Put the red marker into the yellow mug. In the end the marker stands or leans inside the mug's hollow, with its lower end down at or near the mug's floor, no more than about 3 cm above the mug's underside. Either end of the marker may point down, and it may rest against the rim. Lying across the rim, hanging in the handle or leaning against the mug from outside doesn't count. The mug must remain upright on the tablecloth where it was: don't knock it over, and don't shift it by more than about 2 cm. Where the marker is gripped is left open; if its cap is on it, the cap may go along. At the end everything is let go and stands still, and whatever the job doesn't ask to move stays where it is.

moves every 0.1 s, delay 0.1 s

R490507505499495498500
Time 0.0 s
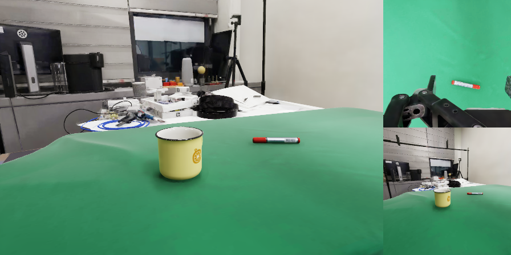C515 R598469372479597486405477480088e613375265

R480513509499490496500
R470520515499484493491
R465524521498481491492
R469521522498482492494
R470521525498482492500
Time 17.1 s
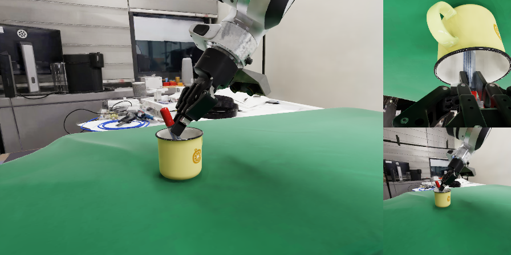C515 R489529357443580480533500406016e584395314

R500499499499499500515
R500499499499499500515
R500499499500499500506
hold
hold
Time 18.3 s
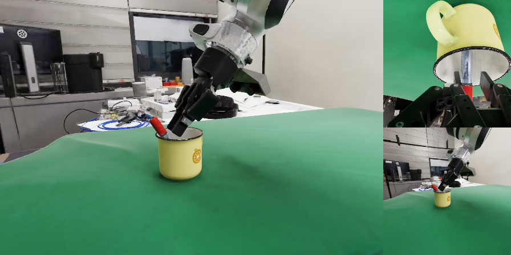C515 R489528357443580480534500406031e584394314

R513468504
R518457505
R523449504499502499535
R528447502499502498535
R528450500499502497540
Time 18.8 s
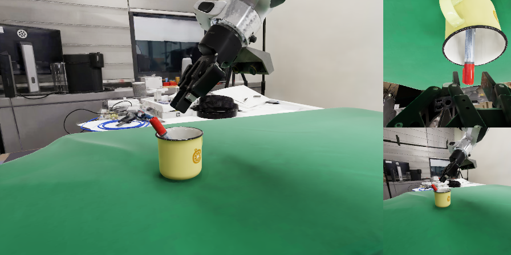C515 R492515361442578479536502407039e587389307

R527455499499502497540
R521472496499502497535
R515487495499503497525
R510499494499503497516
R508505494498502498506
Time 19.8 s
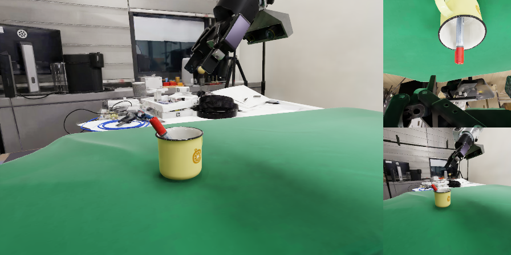C515 R499502361443580479534500406088e591382296

hold
hold
hold
hold
hold
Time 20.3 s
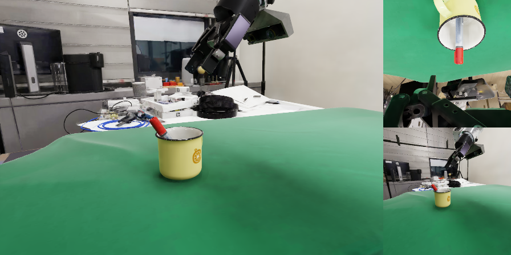C515 R499502360443580479534499406088e592382296

hold
hold
hold
hold
hold
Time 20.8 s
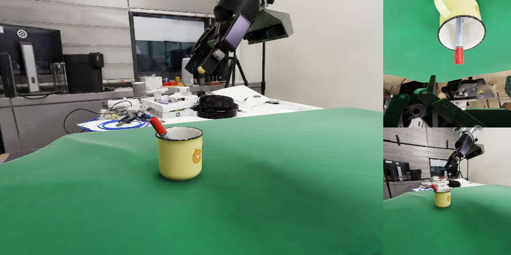C515 R499502361443580479534499406088e592382296

hold
hold
hold
hold
hold
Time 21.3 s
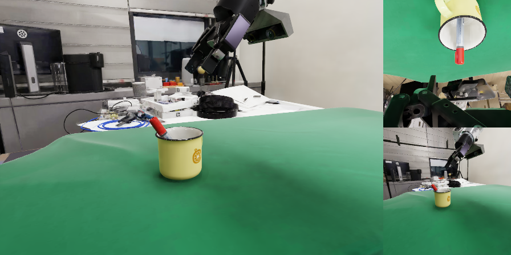C515 R499502361443580479534500406088e592382296

hold
hold
hold
hold
hold
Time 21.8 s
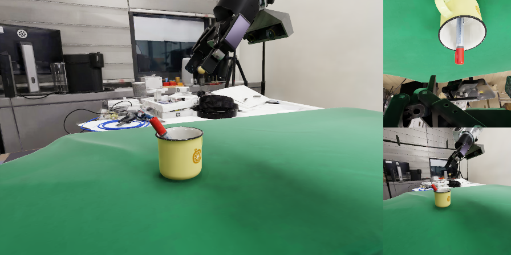C515 R499502361443580479534500406088e592382296

done
